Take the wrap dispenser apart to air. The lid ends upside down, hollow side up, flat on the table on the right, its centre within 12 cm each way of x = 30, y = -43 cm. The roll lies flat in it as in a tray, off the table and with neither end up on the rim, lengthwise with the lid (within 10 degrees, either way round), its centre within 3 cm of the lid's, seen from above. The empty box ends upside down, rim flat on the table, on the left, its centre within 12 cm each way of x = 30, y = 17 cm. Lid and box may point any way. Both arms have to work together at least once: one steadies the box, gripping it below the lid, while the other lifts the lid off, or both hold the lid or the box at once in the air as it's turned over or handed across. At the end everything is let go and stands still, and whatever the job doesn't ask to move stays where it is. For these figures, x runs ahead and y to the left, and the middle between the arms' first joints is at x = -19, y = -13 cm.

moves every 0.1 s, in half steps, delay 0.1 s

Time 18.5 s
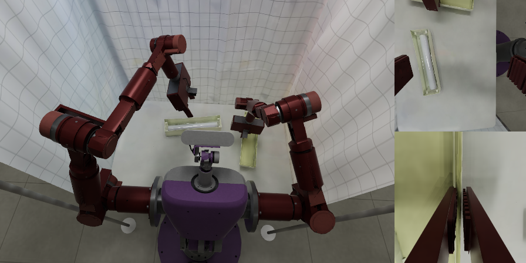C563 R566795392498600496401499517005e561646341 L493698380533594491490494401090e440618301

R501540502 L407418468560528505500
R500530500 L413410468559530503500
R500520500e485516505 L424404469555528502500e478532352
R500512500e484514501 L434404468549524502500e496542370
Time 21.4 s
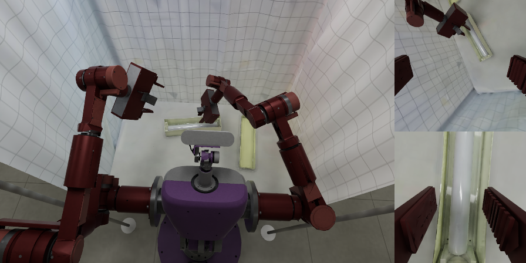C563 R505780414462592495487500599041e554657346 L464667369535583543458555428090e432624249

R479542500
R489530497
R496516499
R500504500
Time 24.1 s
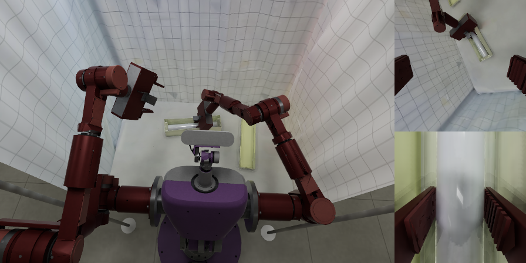C563 R500805415461592497492500600038e555672357 L464667369535583543458555428090e432624249

R500476500
R500454500
R500436500
R501420502
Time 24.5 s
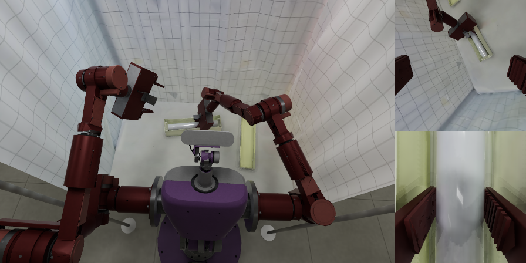C563 R501799414461592496492500600038e555668354 L464667369535583543458555428090e432624249

R502416501
R522426497500488500490
R539442492500476500490
R569466485500462500490
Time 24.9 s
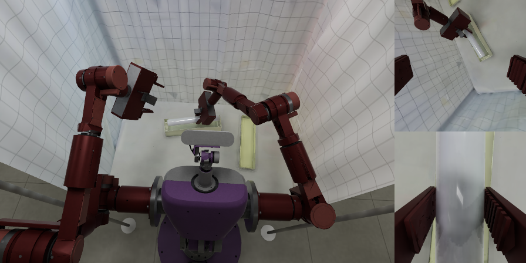C563 R503783414461592494485500599038e558659350 L464667369535583543458555428090e432624249

R587484477500450500490
R603496475500446500490
R605500474498444501490e524504511
R605502474498442501490e509508508
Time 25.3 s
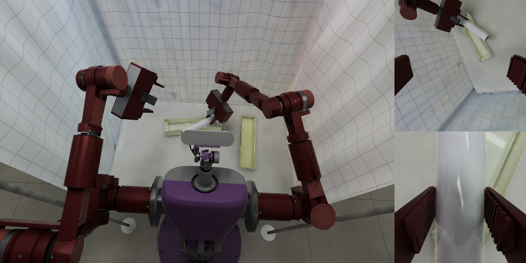C563 R523779409466592481449499586038e567656353 L464667369535583543458555428090e432624249

R609502473499442498490
R606502472499444498490
R609502473500444500490
R603510475498450501490e494508502
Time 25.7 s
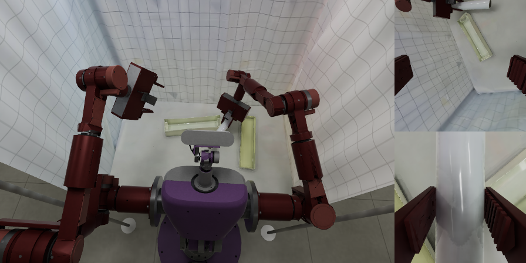C563 R545780403478592468416499555038e571657355 L464667369535583543458555428090e432624249

R595520477498456499490e479516500
R585534478499464498490
R579544478500472500490
R572546482499480498490e493524511
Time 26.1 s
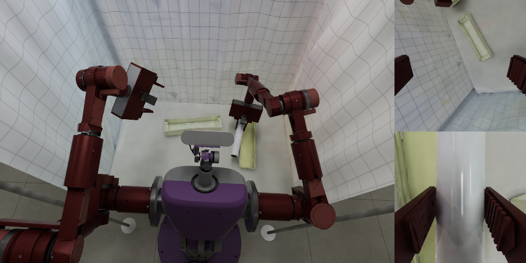C563 R564785398490592462403499526038e571659356 L464667369535583543458555428090e432624249

R564544484499484498490e482530510
R543532489500488500490
R527522492498492501490
R513510496e486514502
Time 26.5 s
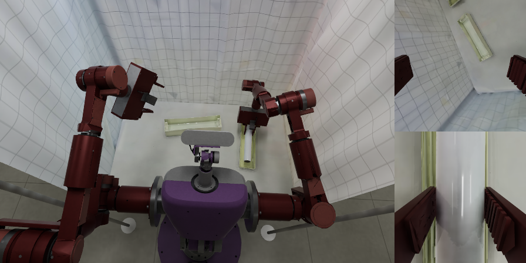C563 R576793395494592461401500515038e570663358 L464667369535583543458555428090e432624249

R504502499e482508497
hold
hold
hold
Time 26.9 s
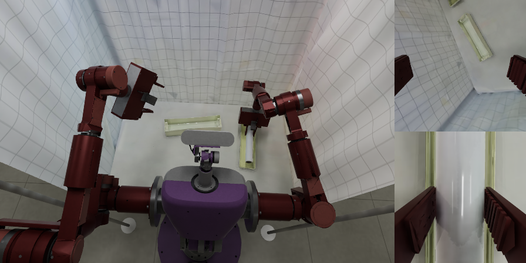C563 R577794395494592461401500514038e569664359 L464667369535583543458555428090e432624249

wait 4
R500504500
R500508500
R500520500
R500530500e481526506
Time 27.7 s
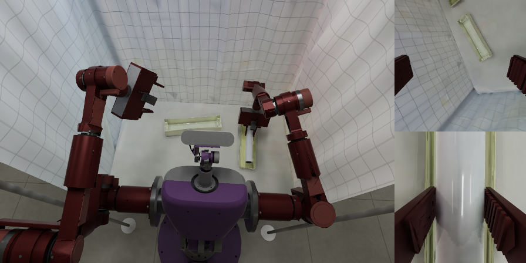C563 R578795395494592461401500514038e568665359 L464667369535583543458555428090e432624249

R499536498e479530506
R500538500
R500528500
R501518498
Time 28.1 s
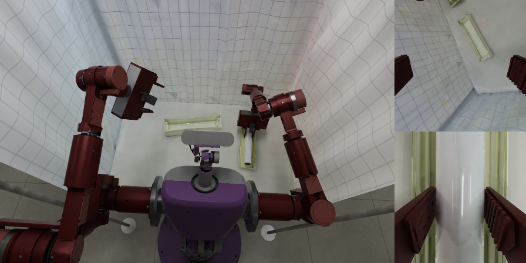C563 R578802395494592461401500514038e566671361 L464667369535583543458555428090e432624249

R500510500500500500514
R500506500500500500507
hold
hold
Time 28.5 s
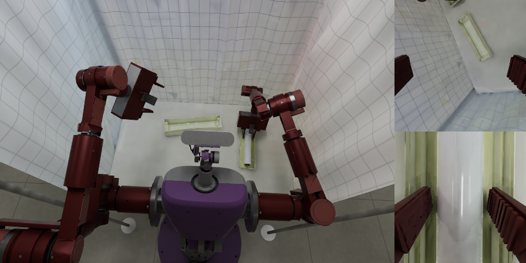C563 R577804395494592461401500514048e566672361 L464667369535583543458555428090e432624249

hold
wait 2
R500486500
R500472500
R495448504500504500500
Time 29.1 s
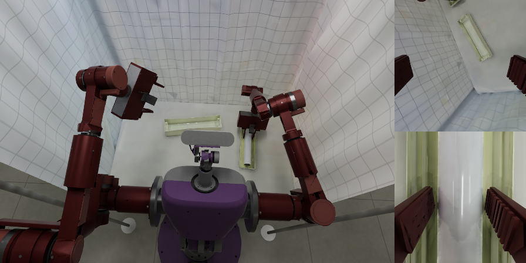C563 R578803395494592461401500514045e566671361 L464667369535583543458555428090e432624249

R491430505
R465430515502518499481
R441436524502532499481
R409456536502546501493
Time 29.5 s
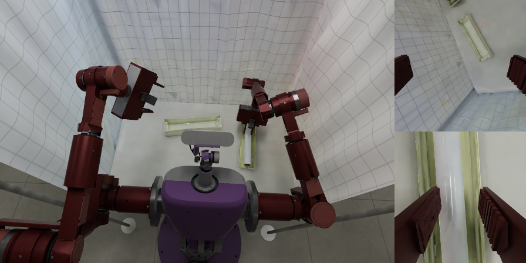C563 R573790397491592462403500525031e565664357 L464667369535583543458555428090e432624249

R390474544502556501500
R378480546501560504500
R379484548501562504500e501490496
R377486548502562501500e500486494
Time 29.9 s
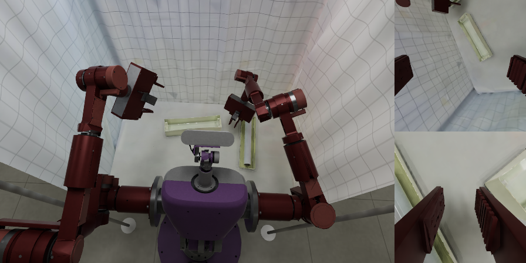C563 R548784406475592470423499563027e562662354 L464667369535583543458555428090e432624249

R372484547502562501500
R376482546503562503500
R375484549503562503500
R390498542502552501500e476504491
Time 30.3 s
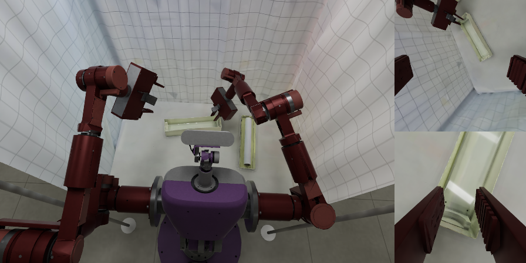C563 R522780417463592488463498593027e558661351 L464667369535583543458555428090e432624249

R403512532500542500500e497506505
R429528520501528502500
R455540510502516501500
R473538502500508500500
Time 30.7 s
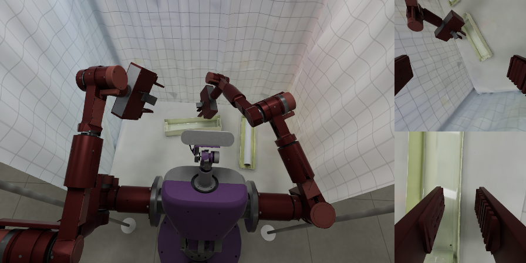C563 R504783424461592500490496599027e554663351 L464667369535583543458555428090e432624249

R485528500
R496514499
R499504498
hold
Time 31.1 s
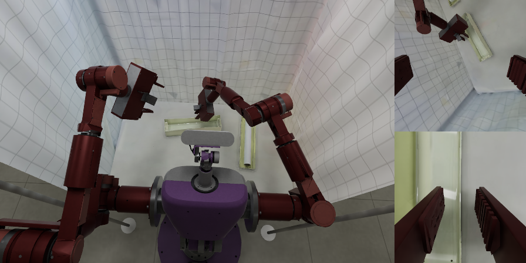C563 R501788424461592500492496600027e554667353 L464667369535583543458555428090e432624249

hold
R500508500
R500516500
R500530500
R500542500
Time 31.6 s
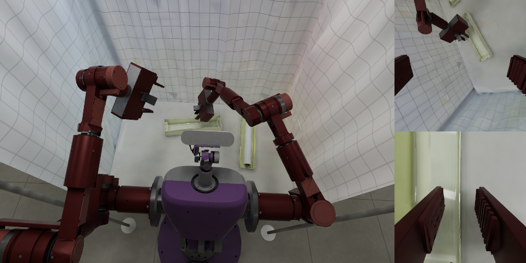C563 R501791424461592500492496600027e554668354 L464667369535583543458555428090e432624249

R501538498
R499528498
R500514500
hold
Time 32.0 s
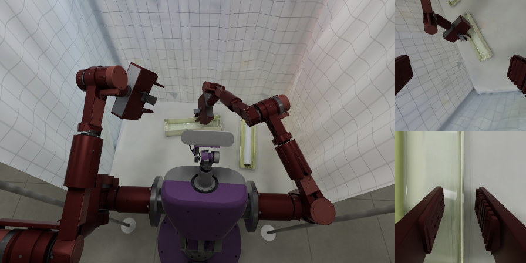C563 R501797423461592500492496600027e554672356 L464667369535583543458555428090e432624249

hold
hold
R500500500500500500473
R500500500500500500473
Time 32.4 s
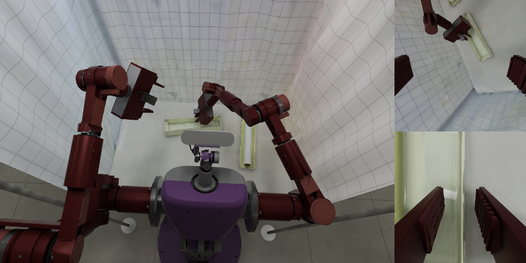C563 R501798423461592500492496600017e554672356 L464667369535583543458555428090e432624249

R500500500500500500494
hold
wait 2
R500484500
R500468500
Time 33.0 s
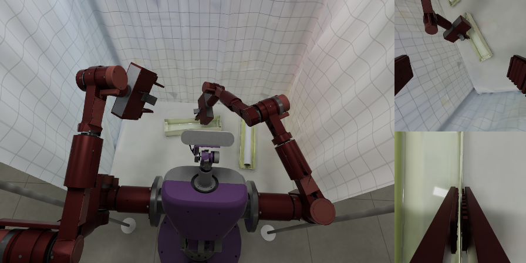C563 R501797423461592500492496600002e554671355 L464667369535583543458555428090e432624249

R500434500
R500408500
R492404481490502503498
R485416459480502504498
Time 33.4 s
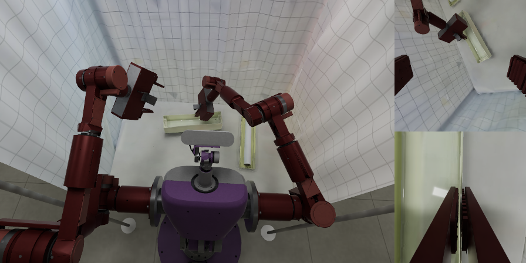C563 R500783422461592499492498600002e554664352 L464667369535583543458555428090e432624249

R475436424462502507498
R466452395449502511498e529498518
R459458381441504514498e533508527
R458454375438504515498
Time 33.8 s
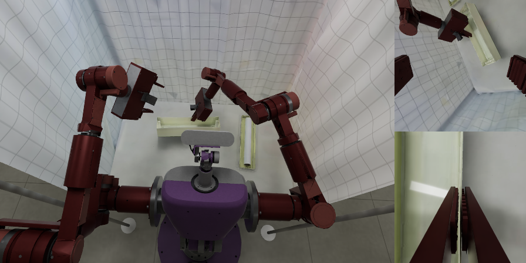C563 R494770404455585472494528596002e558661352 L464667369535583543458555428090e432624249

R455444380436504516498
R457434388436504516498
R459424400436504516498
R462416409434504516498
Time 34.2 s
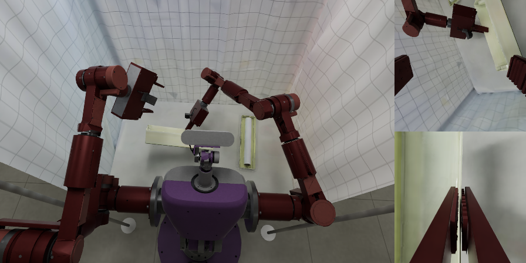C563 R485757378446558439491569572002e563666358 L464667369535583543458555428090e432624249

R464410423434504516498e538538536
R467404433436504516498e542538535
R472402448436504516498
R471398461434504518498
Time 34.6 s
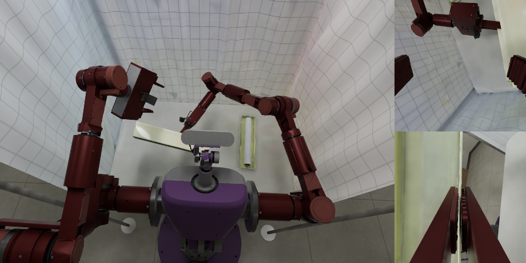C563 R478737363439516422485594532002e570673365 L464667369535583543458555428090e432624249

R476400476436504517498
R479400486436504516498
R482404501434504516498
R483406514434504516498e537554524
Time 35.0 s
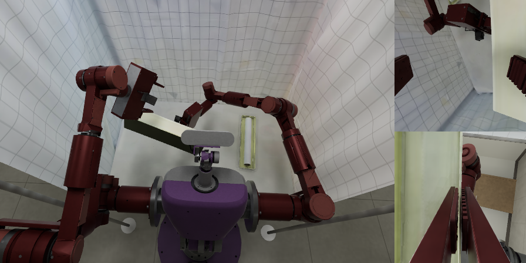C563 R472716358438472427474595485002e575681370 L464667369535583543458555428090e432624249

R487416527436504516498e537558524
R492422536436506516498
R494438542440506514498
R497450545443504513498
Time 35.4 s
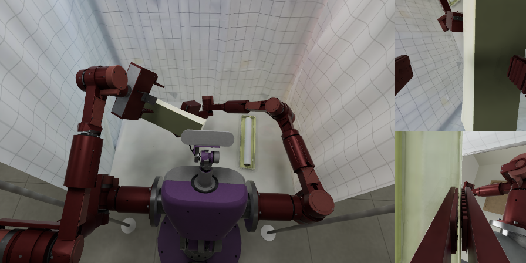C563 R470698363441435452463575444002e581692374 L464667369535583543458555428090e432624249

R500470534461502508498
R500484521476502505498
R500492513489502504498
hold
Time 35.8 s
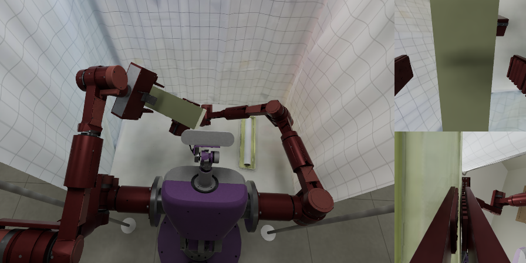C563 R469693370444422472459556428002e584699375 L464667369535583543458555428090e432624249

hold
hold
L502512506498500501500
L502524512496500501500
L505540517494498502500
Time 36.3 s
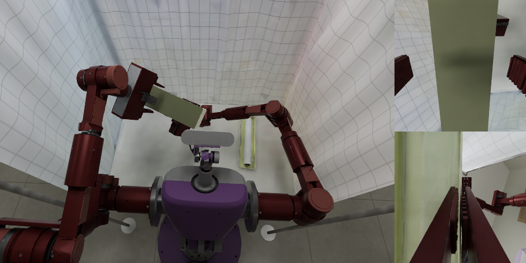C563 R469693370444422472459555427002e584700375 L464669370535584542458554427090e432624250

L507550523494498502500e539498526
L509546522e538500522
L508538520
L506524513
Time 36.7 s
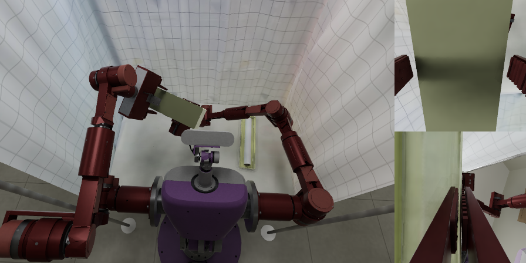C563 R469693370444422472459555427002e584700375 L466678374534585540458551425090e437624254

L502516508
L501508504500500500460
L500502500500500500460
L500500500500500500460
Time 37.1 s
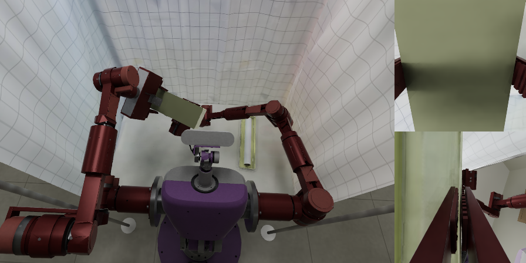C563 R469692370444422472459555427002e584700375 L466681376534585540458551425085e438623256

L500500500500500500460
L500500500500500500460
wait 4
R500500500500500500520
R500500500500500500520
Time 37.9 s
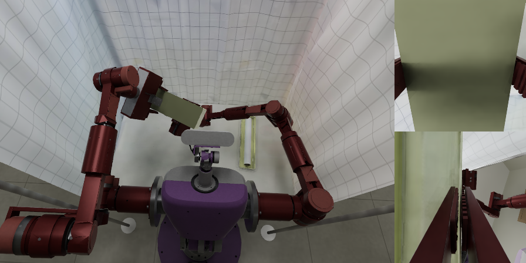C563 R470692370444422472459555427008e584700375 L466681376534585540458551425084e438623256

R504512507500500500508
R506522513
R510540505 L500498500
R513552494 L499496498
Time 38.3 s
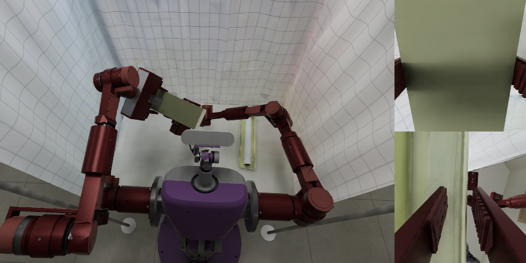C563 R471695371445421473458555427021e584702376 L466681375534586539458551425084e438623256

R510552459 L496496495498498499490
R508546431e511530501 L494496495498496499490
R509542405e509528501 L490522503495482497490
R507536393 L487550512493470496490
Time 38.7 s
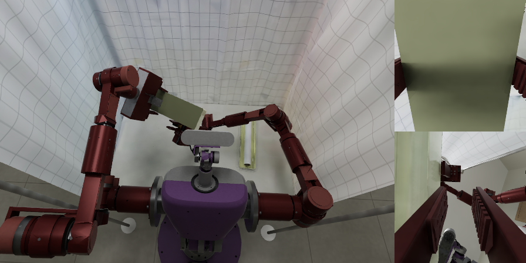C563 R473706361445421473458555428021e584708376 L466682375533586539461550423084e439624256

R505532394 L480588523486456494490
R505528406 L476614530483446491490
R502522432499498498540 L475630535481442491490e538498549
R501514456499498498540 L474632537481440491490e528492565
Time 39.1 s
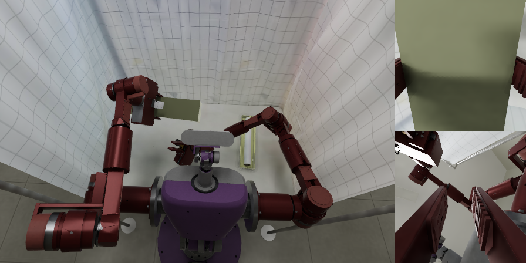C563 R475712341444422473458555428032e584712376 L461701380524588540494542410084e450626261

R500506481500500500540e508520500 L474630537481440491490
R501502496500500500530e513520500 L475632535481440491490
R500500500500500500514 L475634535481440491490e530498606
L475634535479440492490e512494622
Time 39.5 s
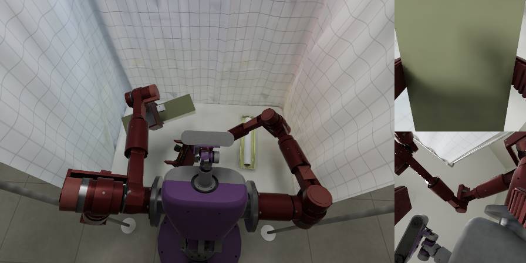C563 R474713336444422472458555428090e584715375 L456729388513593536539528413084e460627278

L475634535478442490490
L475634535480442489490
Re509516501 L475636533481440491490e501526646
Re511518501 L477636534479440492490e496538650
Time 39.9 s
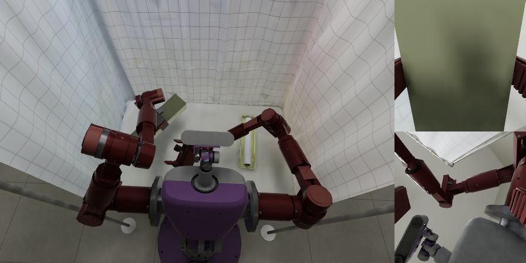C563 R474713336444422472459555428091e584715375 L451757396505596526576513437084e463629305

L480628529481446491490
L478622525483450493490
L486606515488466493490e474544606
L493586511493480496490e462530587
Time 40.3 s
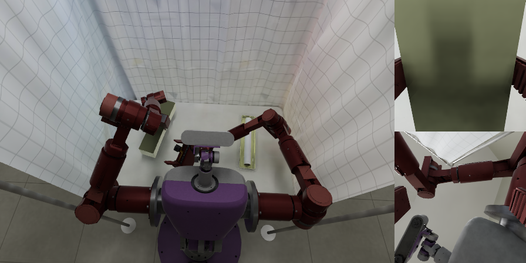C563 R474713336444422472459555428091e585717376 L446782403503599515595502470084e462639332

L497562505495490497490
Re510516499 L498542501
Re511518501 L499524498
L500512500e470496520
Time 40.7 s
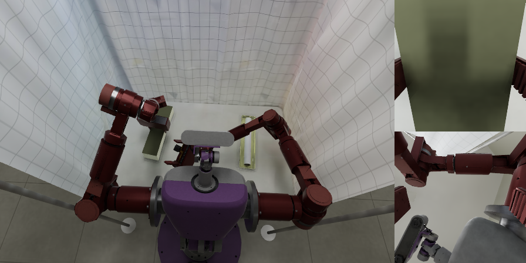C563 R474713336444422472459555428091e586718376 L445794403503599513597500477084e457644344

L500506500500500500514e467490516
L500504500500500500509
L502502499500500500505
hold
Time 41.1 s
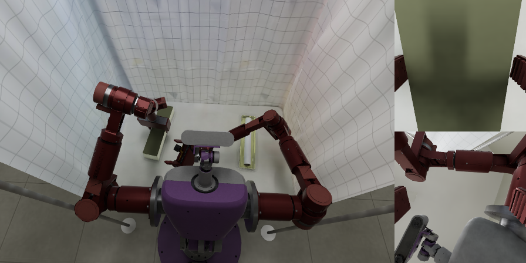C563 R474713337444422472458555428091e587719376 L445795404503599513597500477095e454643346

hold
hold
L500480500
L500462500
L499432502
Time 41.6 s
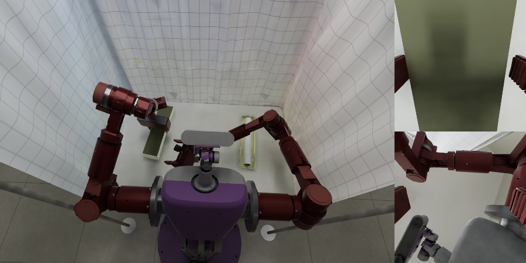C563 R474713336444422472458555428091e587719376 L446793404504599513597500477093e454642344

L499408502
L499420504
L501446502
L500474500
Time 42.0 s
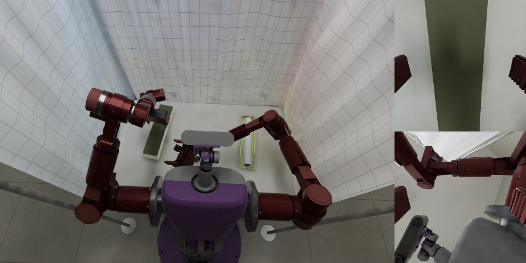C563 R474713336444422472459555428091e587719376 L446777404504599513597499476093e455635334

L501492502
hold
hold
hold
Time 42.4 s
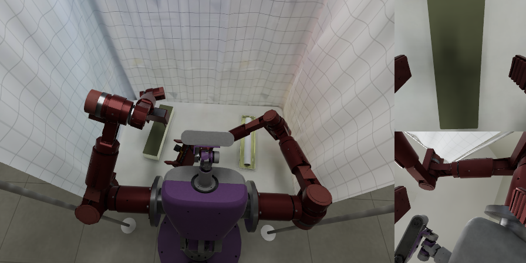C563 R474713336444422472459555428091e587719376 L446775404504599513597500476093e455634333

hold
hold
hold
hold
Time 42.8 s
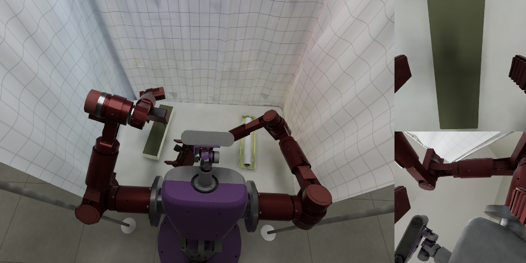C563 R474713336444422472459555428091e587719376 L446775404504599513597499477093e455634333

hold
hold
hold
hold
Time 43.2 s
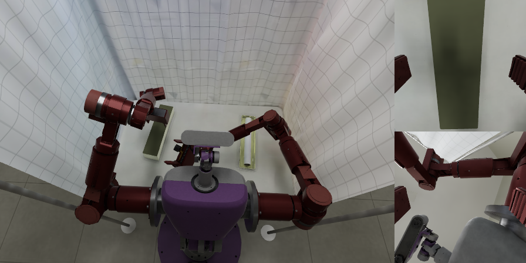C563 R474713336444422472459555428091e587719376 L446775404504599513597499477093e455634333

hold
